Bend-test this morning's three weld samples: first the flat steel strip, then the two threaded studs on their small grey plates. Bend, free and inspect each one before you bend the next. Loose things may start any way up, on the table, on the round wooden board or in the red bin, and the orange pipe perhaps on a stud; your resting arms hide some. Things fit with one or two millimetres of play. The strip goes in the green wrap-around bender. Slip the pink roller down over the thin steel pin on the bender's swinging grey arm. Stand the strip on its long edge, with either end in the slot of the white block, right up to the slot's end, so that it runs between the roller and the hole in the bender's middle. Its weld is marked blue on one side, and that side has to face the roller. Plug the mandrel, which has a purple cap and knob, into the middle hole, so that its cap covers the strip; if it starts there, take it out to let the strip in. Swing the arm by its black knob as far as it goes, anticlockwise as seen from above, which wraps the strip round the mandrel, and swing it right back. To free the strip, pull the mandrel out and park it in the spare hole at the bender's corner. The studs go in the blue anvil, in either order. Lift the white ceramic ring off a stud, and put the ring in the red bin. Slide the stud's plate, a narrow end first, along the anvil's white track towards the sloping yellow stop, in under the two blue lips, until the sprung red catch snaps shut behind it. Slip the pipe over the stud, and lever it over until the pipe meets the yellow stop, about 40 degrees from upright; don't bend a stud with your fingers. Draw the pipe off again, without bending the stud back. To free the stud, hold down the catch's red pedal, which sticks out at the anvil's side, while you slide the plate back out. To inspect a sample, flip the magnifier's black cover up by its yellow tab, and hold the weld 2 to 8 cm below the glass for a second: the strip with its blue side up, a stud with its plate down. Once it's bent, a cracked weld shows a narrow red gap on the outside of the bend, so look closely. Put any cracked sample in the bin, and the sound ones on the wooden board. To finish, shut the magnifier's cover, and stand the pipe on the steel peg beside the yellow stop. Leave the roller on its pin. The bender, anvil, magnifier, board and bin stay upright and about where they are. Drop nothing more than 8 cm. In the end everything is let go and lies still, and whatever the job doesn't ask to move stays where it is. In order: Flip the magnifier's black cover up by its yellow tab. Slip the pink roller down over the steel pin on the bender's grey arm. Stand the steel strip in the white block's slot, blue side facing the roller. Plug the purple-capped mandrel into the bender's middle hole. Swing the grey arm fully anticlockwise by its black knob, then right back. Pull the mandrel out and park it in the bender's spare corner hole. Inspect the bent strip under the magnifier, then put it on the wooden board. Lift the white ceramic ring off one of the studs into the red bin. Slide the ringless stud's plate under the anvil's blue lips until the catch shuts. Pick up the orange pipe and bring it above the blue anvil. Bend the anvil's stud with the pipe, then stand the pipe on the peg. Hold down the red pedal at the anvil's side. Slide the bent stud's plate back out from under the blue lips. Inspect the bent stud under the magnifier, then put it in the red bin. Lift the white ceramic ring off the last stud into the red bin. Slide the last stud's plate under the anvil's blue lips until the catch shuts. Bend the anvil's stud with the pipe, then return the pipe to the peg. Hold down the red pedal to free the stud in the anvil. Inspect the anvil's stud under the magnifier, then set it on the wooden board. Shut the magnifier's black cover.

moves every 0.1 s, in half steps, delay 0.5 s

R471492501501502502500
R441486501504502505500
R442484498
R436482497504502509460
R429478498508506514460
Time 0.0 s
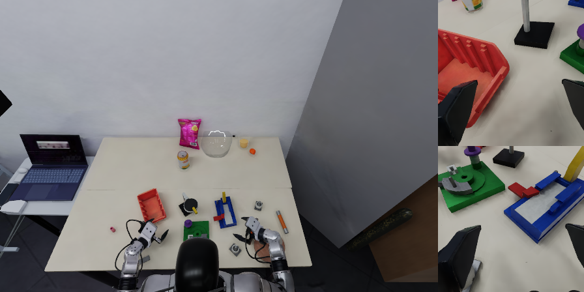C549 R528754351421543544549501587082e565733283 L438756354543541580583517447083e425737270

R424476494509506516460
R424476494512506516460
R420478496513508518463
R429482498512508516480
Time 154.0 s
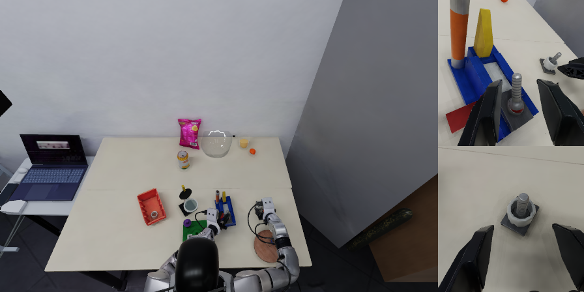C549 R561762379485566574598501520057e569720300 L515751367552531580583460461034e456747303

L503500500501502502466
L503500500501502502480
L500502500501502502490
L500502500501502502490
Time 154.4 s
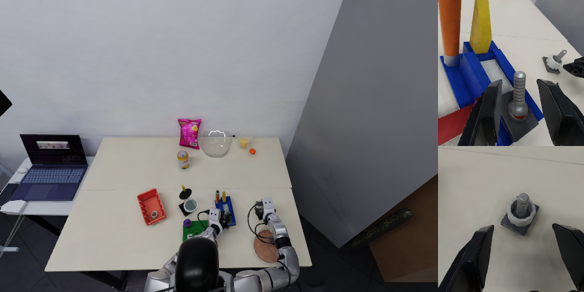C549 R561762379485566574598501520057e569720300 L517755369552531580583460462034e458746304

L500502500501502502490
L502480496
L502460493
L484450472494506492490
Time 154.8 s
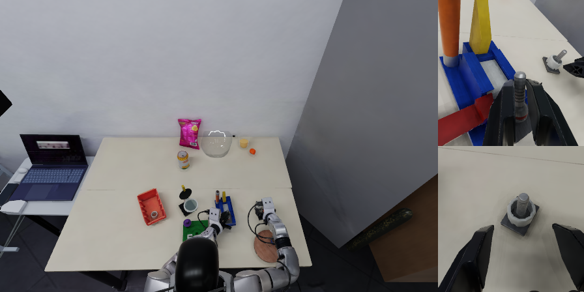C549 R561762379485566574598501520057e569720300 L518755369552531580583460461011e458746304

L465452456485510483490
L469468458487510485490
L460480470490504490490
L440490479494496495490
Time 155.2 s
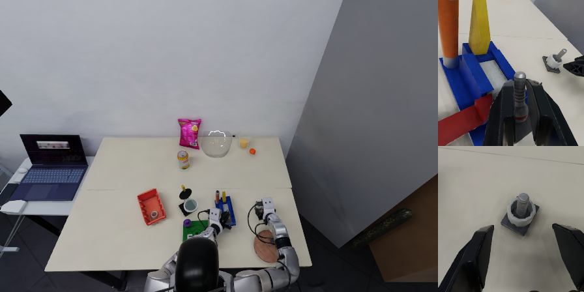C549 R561762379485566574598501520057e569720300 L518753368552531579584463460011e456746304

L421496481493492498490
L421494491496490498490
L420498502500488500490
L417502509501484502490
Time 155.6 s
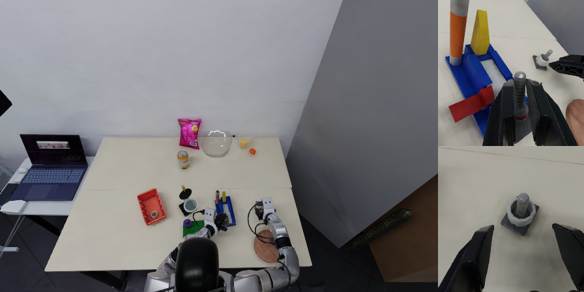C549 R561762379485566574598501520057e569720300 L512747362558532575579455458011e451747302

L448500506500490500490
L449498515503488500490
L439502525506486501490
L425506530505484504490
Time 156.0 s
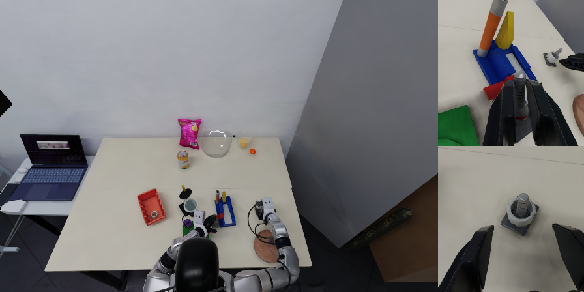C549 R561762379485566574598501520057e569720300 L498748361552535578582456465011e444747297

L440504526505486504490
L453502527504488502490
L458502528503490500490
L458504528503492500490
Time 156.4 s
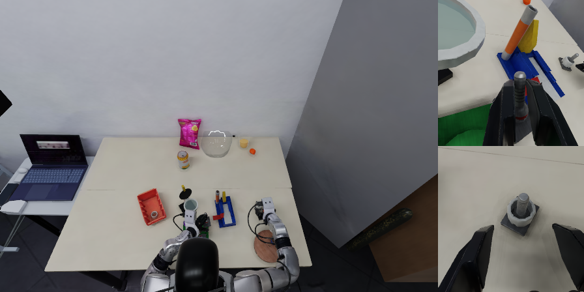C549 R561762379485566574598501520057e569720300 L488748363547534581585458469011e439746295

L463500524504492499490
L468498521504492499490
L471496518504494502490
L473498517504494502490
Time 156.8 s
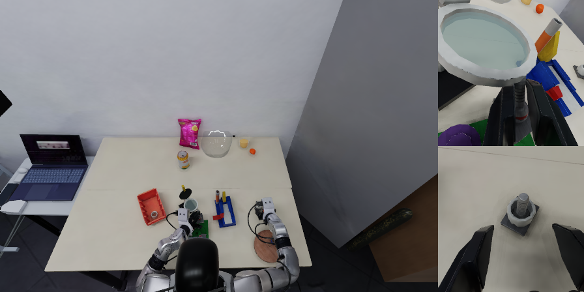C549 R561762379485566574598501520057e569720300 L481749368541534585588460473011e436745294

L475498516503494500490
L475496516504494499490
L475494516503494500490
L479494513503494500490
